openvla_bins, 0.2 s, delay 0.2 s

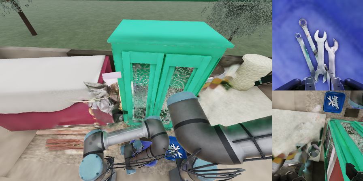R 592 -30 481, 1 24 97, -100 2 1, 88. L 32 673 1157, 6 65 76, -79 50 -36, 28. Camera 1327, 0 -68 -73

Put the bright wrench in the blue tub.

128 128 128 128 128 128 255 128 122 121 128 128 128 0
